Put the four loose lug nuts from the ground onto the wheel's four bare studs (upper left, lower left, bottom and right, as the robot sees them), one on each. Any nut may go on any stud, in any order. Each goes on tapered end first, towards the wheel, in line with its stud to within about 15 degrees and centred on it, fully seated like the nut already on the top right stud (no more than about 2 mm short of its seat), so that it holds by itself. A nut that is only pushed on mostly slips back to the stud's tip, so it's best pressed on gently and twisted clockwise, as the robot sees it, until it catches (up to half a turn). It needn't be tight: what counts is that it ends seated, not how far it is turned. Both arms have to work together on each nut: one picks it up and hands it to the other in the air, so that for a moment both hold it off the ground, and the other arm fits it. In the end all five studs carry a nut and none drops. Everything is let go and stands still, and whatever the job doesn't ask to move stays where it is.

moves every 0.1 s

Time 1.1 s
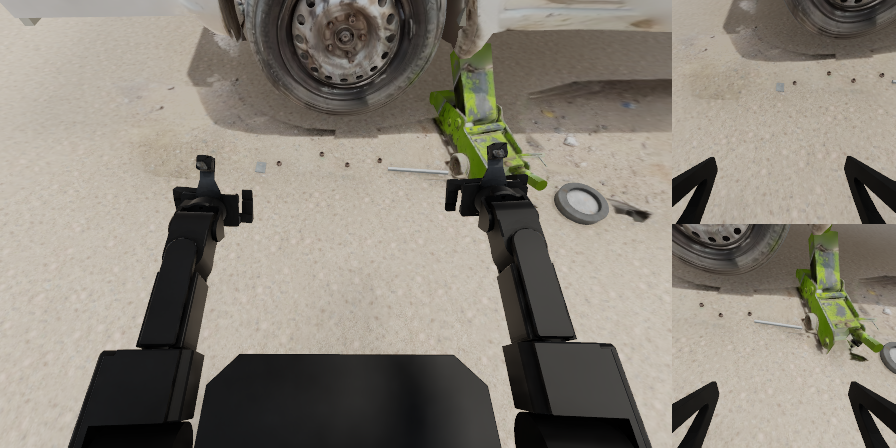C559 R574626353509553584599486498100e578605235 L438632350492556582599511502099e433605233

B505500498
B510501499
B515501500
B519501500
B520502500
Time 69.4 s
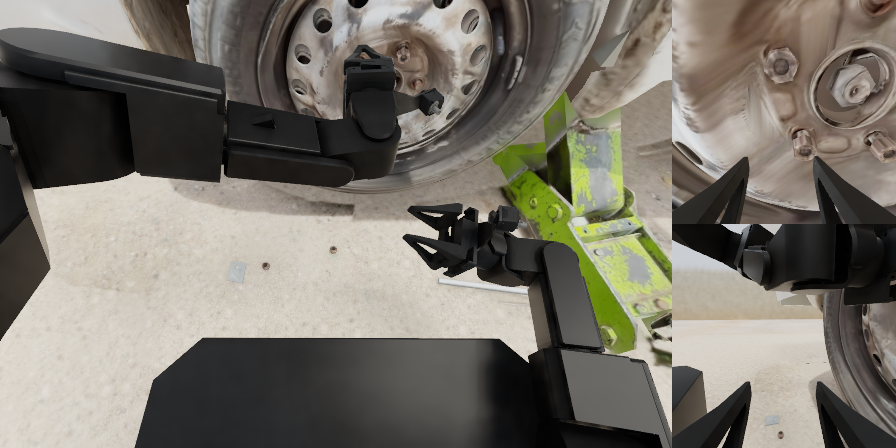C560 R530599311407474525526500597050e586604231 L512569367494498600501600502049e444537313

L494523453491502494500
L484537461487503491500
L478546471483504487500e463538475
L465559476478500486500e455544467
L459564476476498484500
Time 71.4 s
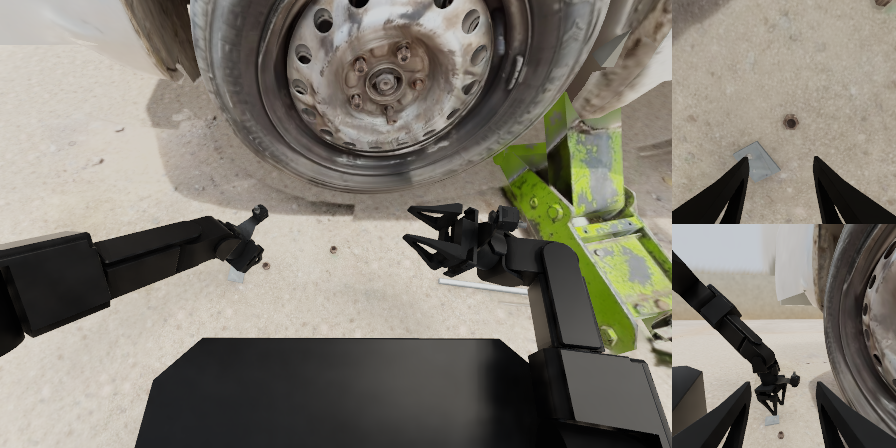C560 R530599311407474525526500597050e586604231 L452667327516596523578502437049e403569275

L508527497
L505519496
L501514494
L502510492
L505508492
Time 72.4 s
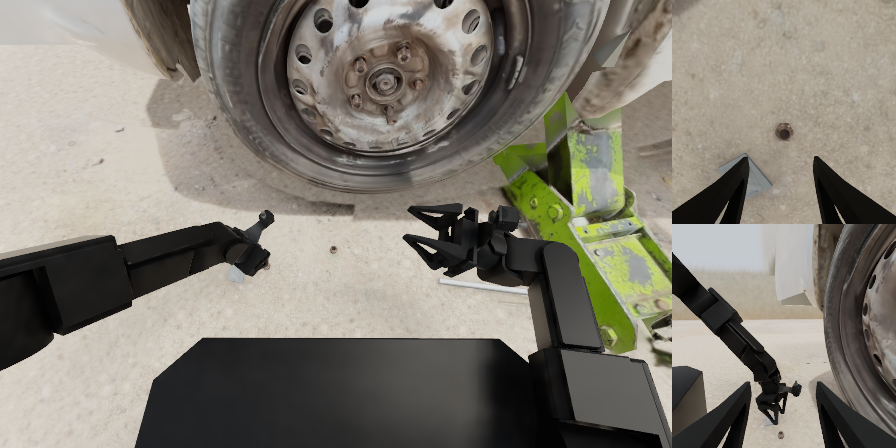C560 R530599311407474525526500597050e586604231 L454673327516596522578501438049e407572276

L500502499
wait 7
L500503499
L501504499
Re516495501 L501511499499501501500
Re522493501 L501518499
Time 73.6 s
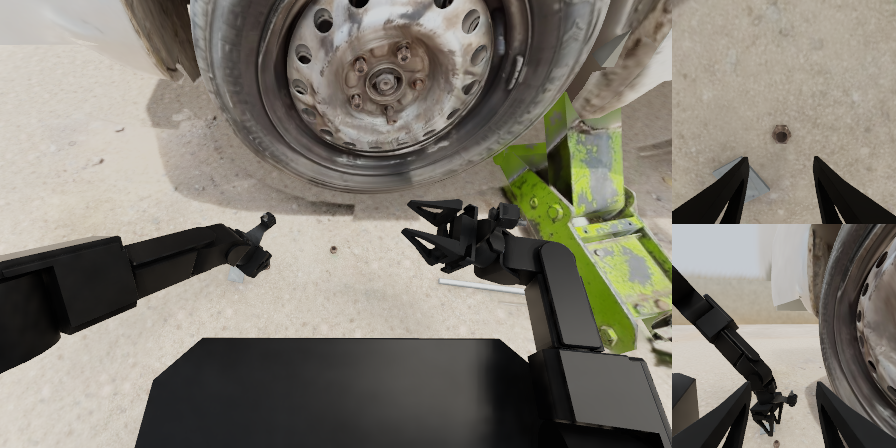C560 R529598312408472526527500596050e587603231 L455675327517596521578500437049e409574277

R500508495499498497500 L500523500499501501500
R502502500 L498524500
Re519493503 L495522500499501502500
Re524490504 L495518500
R500506495499497497500 L495513502
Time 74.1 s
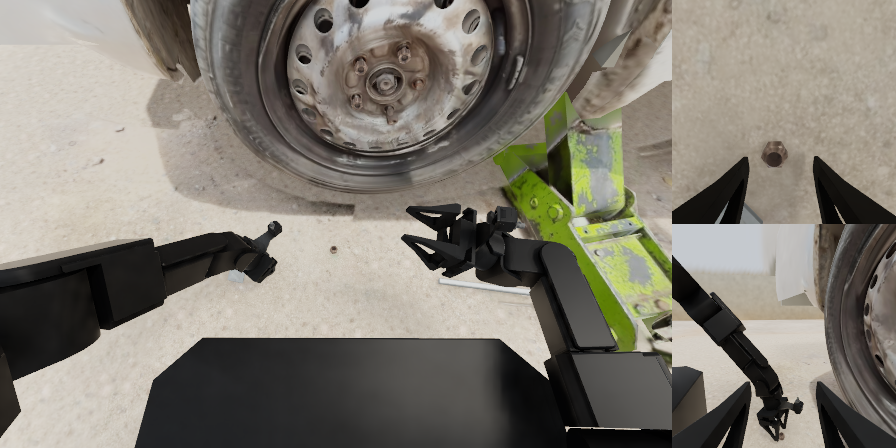C560 R529599311407474525525500597050e594601232 L456685327518596520576500435049e418578279

L496510502
R499498502 L498508501
R499499502e517492505 L498508501
Re519491505 L499506501
R502504498500498497500 L498504500
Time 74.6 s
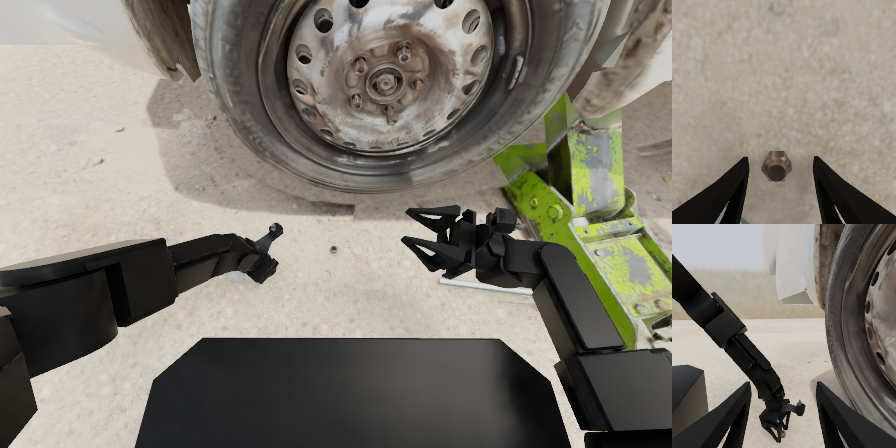C560 R529600311406475524525501597050e598599232 L456688328517597520576500435049e421579280

R501498502 L498502500
R499497503 L498501500
R499497503 L499501500500500501460
R499499501 L499501500500500500460
L500501500500500500474
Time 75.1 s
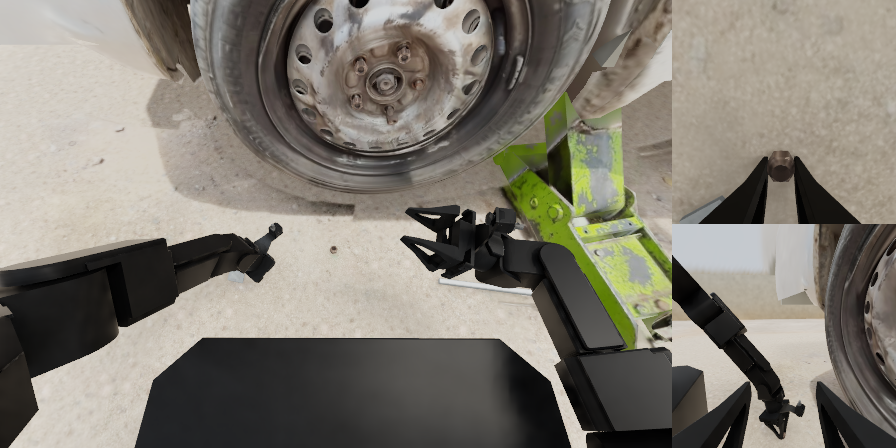C560 R529600311407474525525501597050e599599232 L456688328516597520576500436020e422579280

R501499501 L500501499500500500490
L500496500500500500491
Re507497502 L500492499500500500491
Re508496502 L501473500500500499490
L502454501499499497490
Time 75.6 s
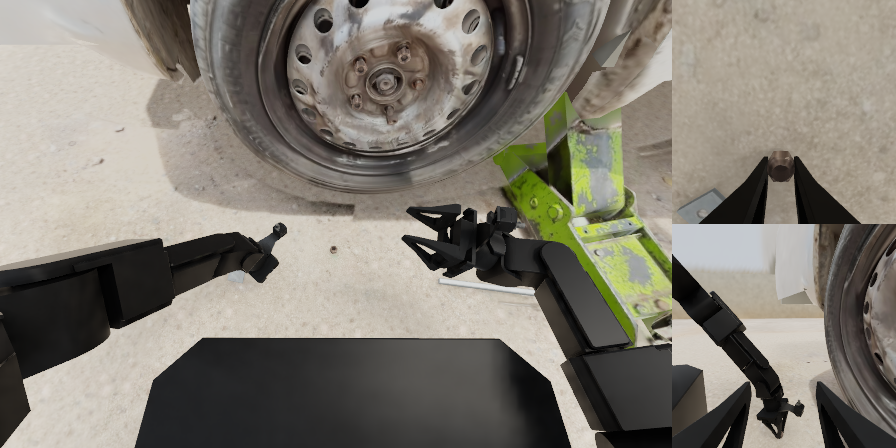C560 R530600311406475525525500597050e601597233 L458684325515597517576499435019e418578279

L507436504497497489490
L519425510496495484490
L534422515496494478490
R499500501 L542424513494493474490
R494499504 L537430509492493475490
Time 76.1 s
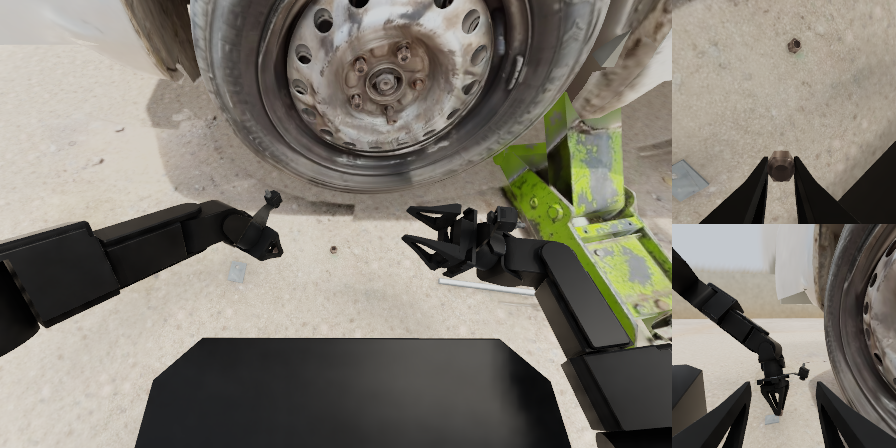C560 R529599311406475525526500597050e601597234 L471653323546589504577462448019e403569275

R490498507 L533431510492492475490
R485497511 L531431511492491476490e491499491
R480497513e489504514 L531432509491492476490e494502491
R477498513e487505515 L534434505490492475490
R478500512 L534438502490492476490
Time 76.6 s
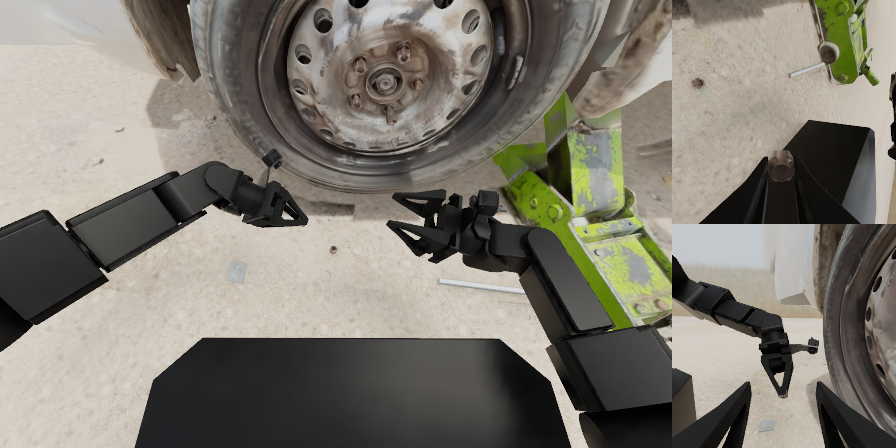C560 R524597316406475524525498597050e599598239 L487624325577564497560426470019e400568272

R479500513 L535435502491492475490
R478499513 L538435501491493475490
R480499513 L534444500493494479490
R482499512 L527452500495495483490
R487501507 L515469500497497489490e509516492
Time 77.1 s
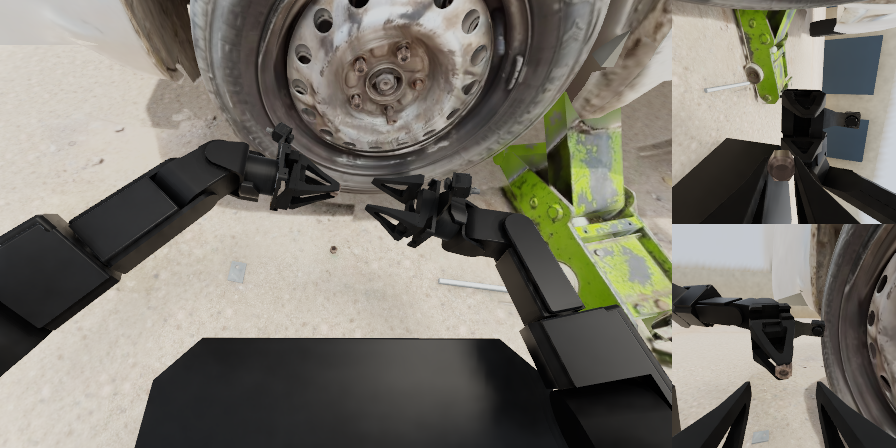C560 R515595322406475524525498597050e593599245 L503597325595530500530405493019e403573270

R491503504 L507482501500499494490e509515492
R495504502 L503490501500499496490
R496504501 L499492502
R496503501 L498492503
R496503501 L498493503
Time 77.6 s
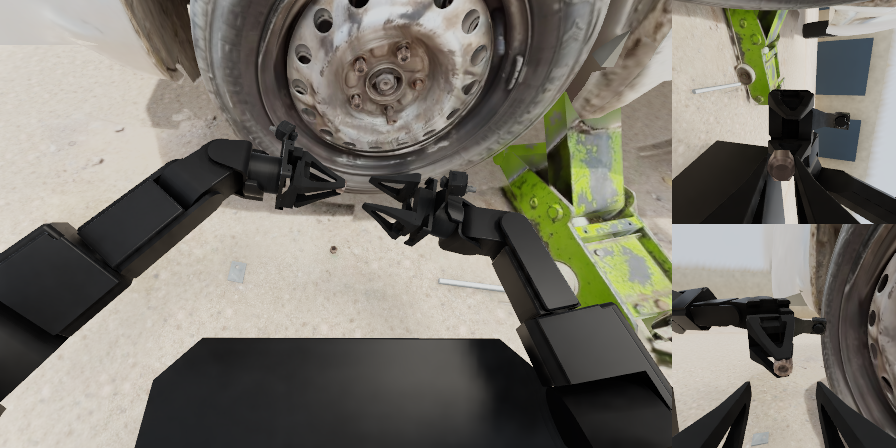C560 R514595323406475524525498597050e592599246 L505595325596527501527404494019e405577268

R496503501 L498493503
R497502500 L498493503
R498501500 L499495502
L499497501
L499499501
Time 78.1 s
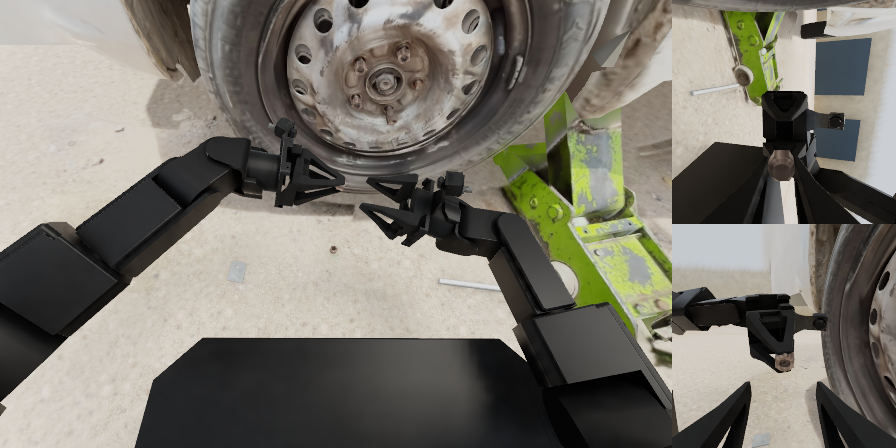C560 R513596323406475524525499597050e591600246 L505594325597526501526404493019e405577268

hold
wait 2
R498500501
R496500501
R489498503
R483496505
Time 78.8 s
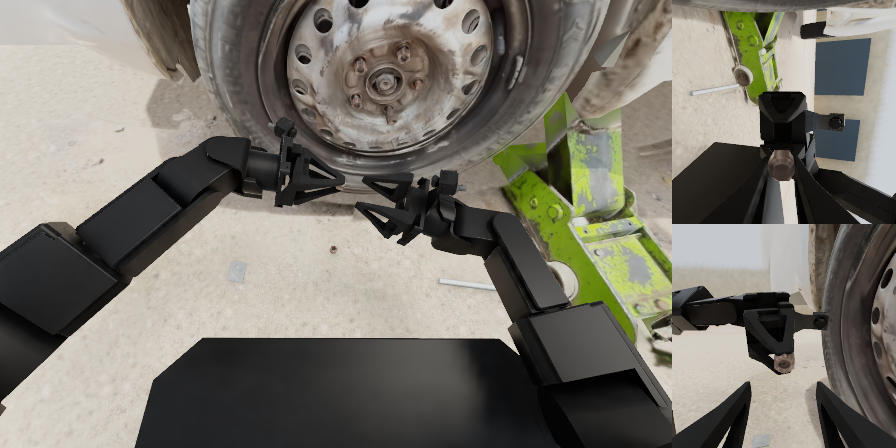C560 R511596323406475525526500597050e590600247 L505594325597526501526404493019e405577268

R480494506
R480495505
R488497503
R493499501
R498501501
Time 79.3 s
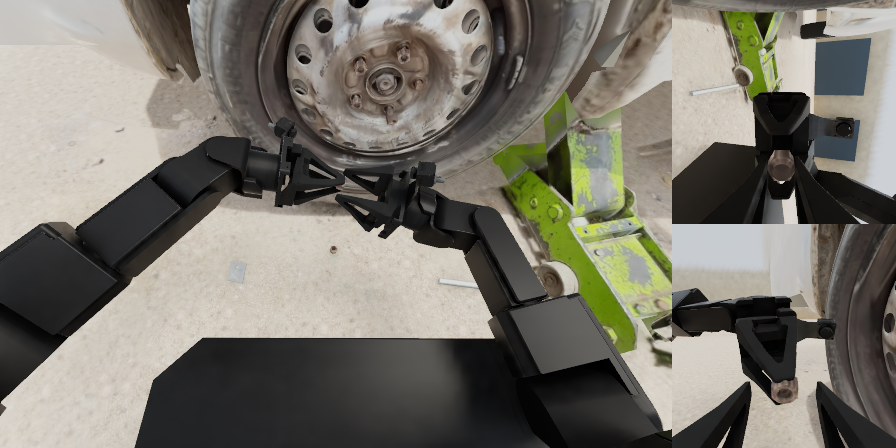C560 R504594325406475525525500597050e584601249 L505594325597526501526404493019e405577268

hold
hold
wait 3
R500500501500500500460
R500500500500500500460
R500501500500500500474
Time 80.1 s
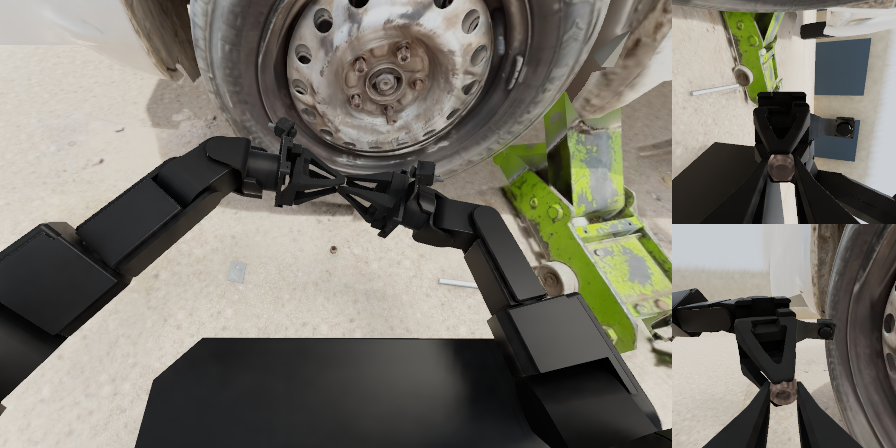C560 R503594326406474525525500597020e584601250 L505594325597526501526404493019e405577268

R500500500500500500490
R500500500500500500490
R500501500500500500490
L500500500500500500532
L499500500500500500532
R501501500 L498500501500500500523
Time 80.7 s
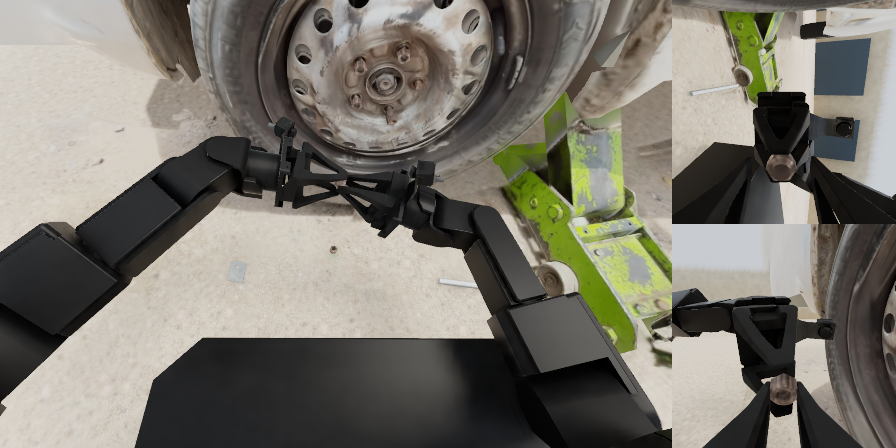C560 R503594326406474525525500597020e584601250 L505594325597525501525404493047e405577268

R503501499 L498499501500500500505e504508494
R514504498504503499490 L483497505e498505491
R525506498508506497490 L471495508501500499500
R526505501515513493490 L472513506504502506500
R524504505522520489490 L473529510507502512500
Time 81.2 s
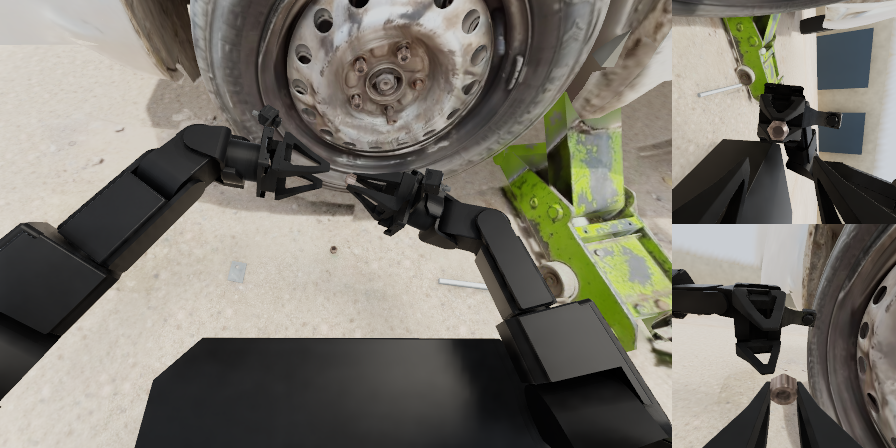C560 R507595328408475530534486593020e586601248 L498591327596526499526404487049e403577266

R519497504527521488490 L485547509510505518500
R517493505530522485490 L497561506513507522500
R517492506529522482490 L502568503513509523500
R515494504527522481490 L504570503513509523500
R513495504526522480490 L508567503514510522500
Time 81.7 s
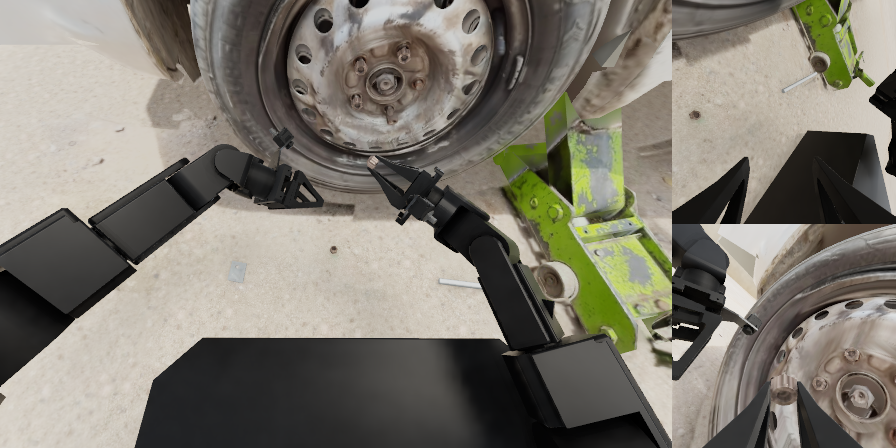C560 R518592337422479559552426542020e587603238 L493621332576565502558433454049e407575273

R512497504524521478490 L506567502514510523500
R507496504522520477490 L504567502513509523500
R507496505521520476490 L504567502514510523500
R508496505519519474490 L505566501514510523500
R509499505517519472490 L505565500514510522500
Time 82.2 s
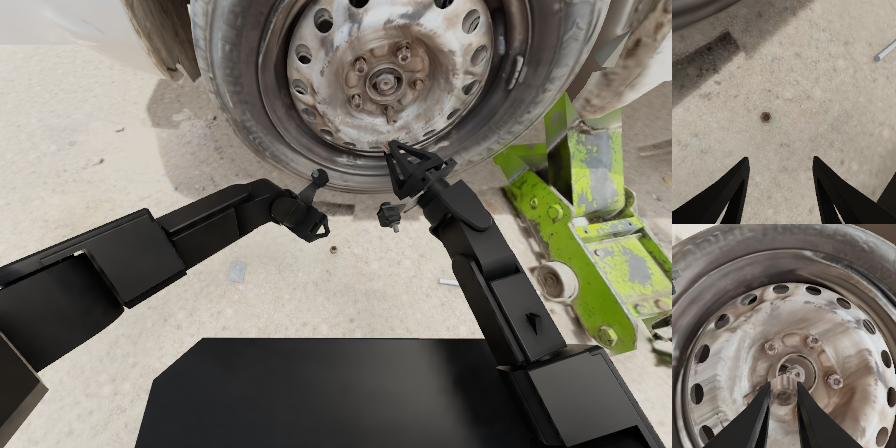C560 R525591344442485580512401491020e586604236 L494653336545588517568479429049e420578281

R510496505517518470490 L505559500511508519500
R511496507515517469490 L504554500508506516500e539514507
R512494508513517467490 L504542502505504510500e535511505
R515490511513517465490 L505536499500500504500
R514485512512515465490e519490523 L500529497499501504500
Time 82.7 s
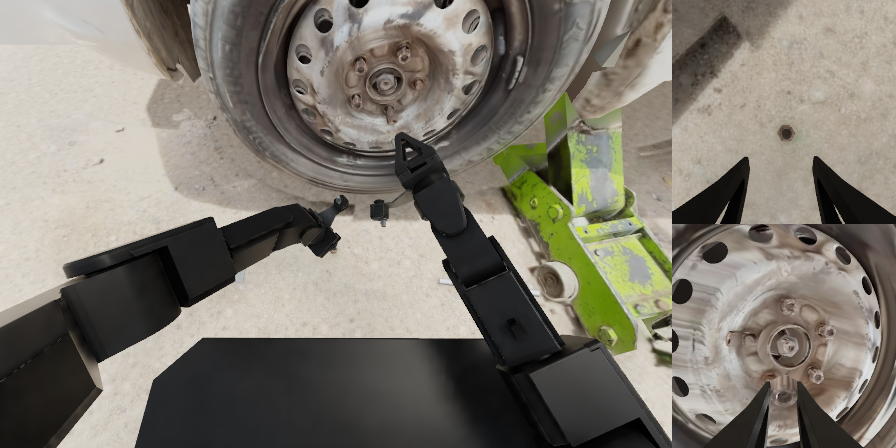C560 R530591350467494594446419476020e588602240 L497672339531592525564499424049e436582285

R513487511510515464490 L498523497498501504500
R512487511508514462490 L499513498
R511489510505514464490e527474547 L500507500
R509490510503512466490e539456568 L501503500
R509486511502508464490 L502502499
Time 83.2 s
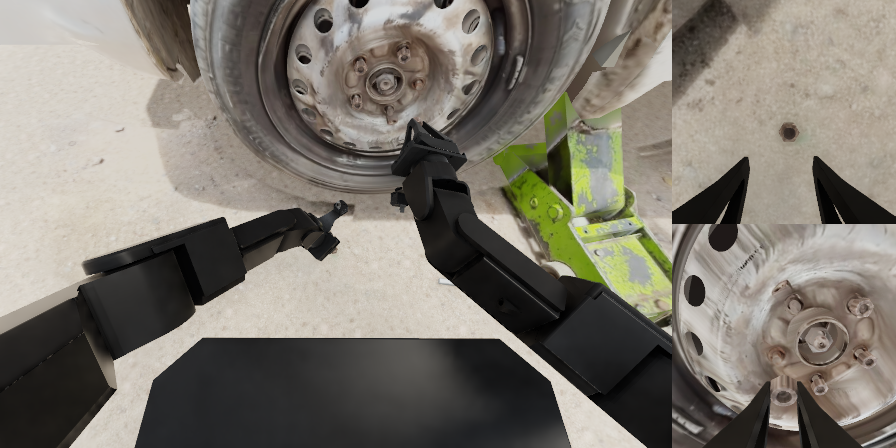C560 R538588356495501600404472496020e597591262 L496676339529593524565499424049e440582286

R506489511502505476490 L503502497
R498495509501500486490 L502502498
R504506511499502493490e504482521 L503502498
R507506517499501496490 L502501499
R511499519501501496490
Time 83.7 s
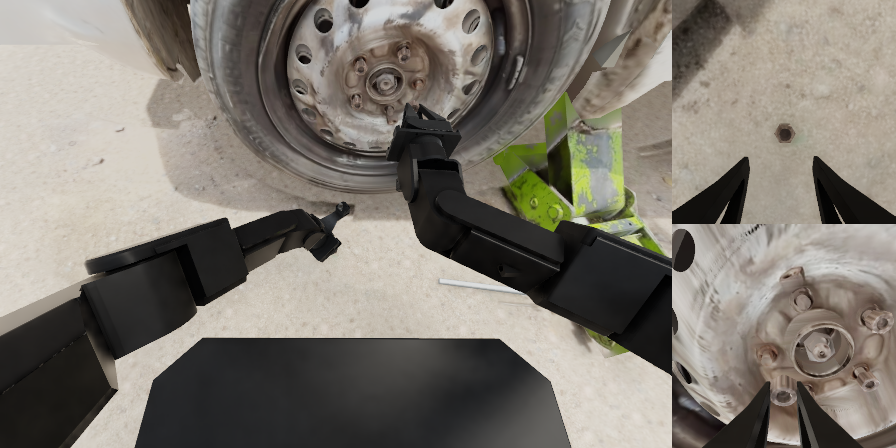C560 R535585362496501600401489496020e599578279 L497677339529593523564500423049e440582286

R511501514501502497490
R511503508e506486511
R508500504e507483513
R505494503502499497490
R509500501
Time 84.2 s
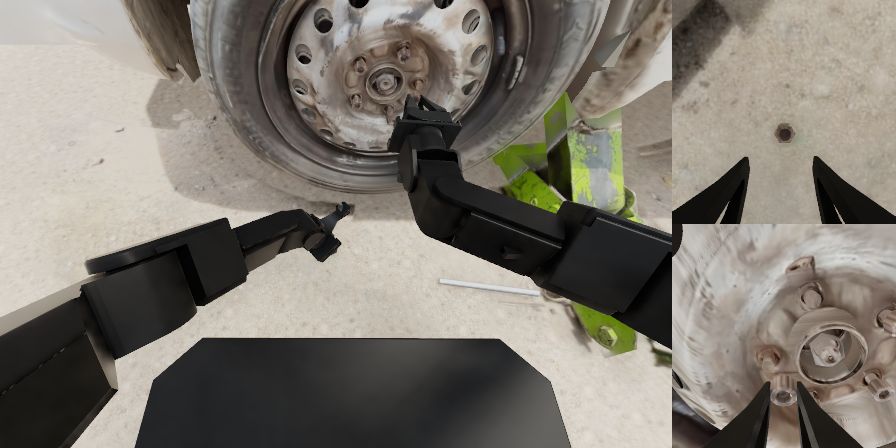C560 R536584366498499600401490497020e599574284 L497677338529593523564500423049e440582286

R509505499
R508504498
R507504498
R503503499
R500502499
